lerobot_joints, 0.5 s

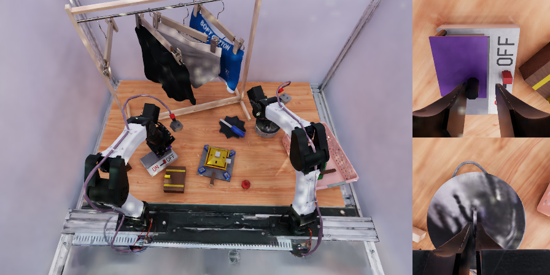R joints 20 118 93 -45 42 61, 457 -237 81, 46 -54 -70, -76 -65 0, 4. L joints -7 87 61 -48 12 40, 292 254 80, 23 -25 -94, -75 -66 -1, 33. Camera -165 40 956, 51 2 -86, 2 -100 -1
{"right_j1.pos": 20.0, "right_j2.pos": 118.1, "right_j3.pos": 93.3, "right_j4.pos": -44.8, "right_j5.pos": 41.9, "right_j6.pos": 61.3, "right_grip.pos": 4, "left_j1.pos": -7.3, "left_j2.pos": 87.4, "left_j3.pos": 61.5, "left_j4.pos": -48.2, "left_j5.pos": 12.4, "left_j6.pos": 39.7, "left_grip.pos": 38}

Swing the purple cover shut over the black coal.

{"right_j1.pos": 19.9, "right_j2.pos": 118.2, "right_j3.pos": 93.6, "right_j4.pos": -45.1, "right_j5.pos": 41.3, "right_j6.pos": 61.4, "right_grip.pos": 33, "left_j1.pos": -4.7, "left_j2.pos": 86.3, "left_j3.pos": 67.1, "left_j4.pos": -55.9, "left_j5.pos": 13.2, "left_j6.pos": 42.4, "left_grip.pos": 37}
